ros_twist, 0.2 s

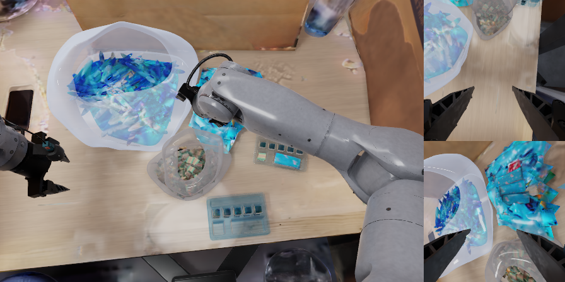R 510 -34 139, 38 22 -90, -50 -77 -40, 82. L 349 293 163, 2 -23 -97, -100 -9 1, 70. Camera 94 -31 848, 41 -4 -91, -10 -99 0

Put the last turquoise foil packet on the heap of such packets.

right_twist: {linear: {x: -0.026, y: -0.046, z: -0.002}, angular: {x: -0.09, y: 0.09, z: 0.08}}
right_gripper: {position: 0.082}
left_twist: {linear: {x: 0.000, y: 0.000, z: 0.000}, angular: {x: 0.00, y: 0.00, z: 0.00}}
left_gripper: {position: 0.070}
